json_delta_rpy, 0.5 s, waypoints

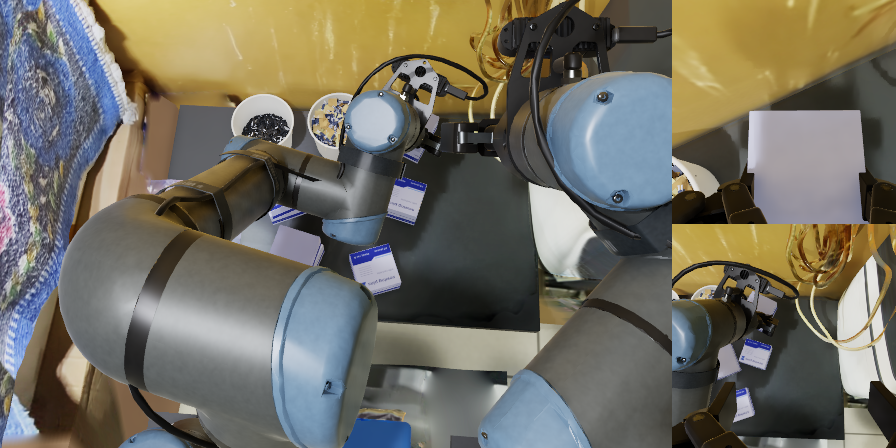R 371 -143 442, 46 0 -89, 4 -100 2, 88. L 552 -64 88, 42 -19 -89, -42 -91 0, 59. Camera 69 -3 1028, 32 5 -95, 8 -100 -3

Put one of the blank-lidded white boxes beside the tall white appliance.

{"left": {"position": {"x": -53.3, "y": -87.3, "z": -24.3}, "rotation": {"roll": 1.2, "pitch": 2.1, "yaw": -29.0}, "grip": 0.21}}
